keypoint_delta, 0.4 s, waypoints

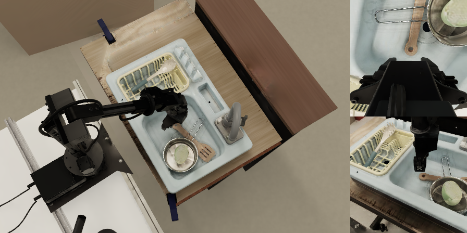R -3 943 290, 2 100 4, -56 5 -83, 36. Camera 1031, 0 96 30, 100 0 0

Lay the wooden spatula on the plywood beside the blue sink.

R510522495503502491485498494
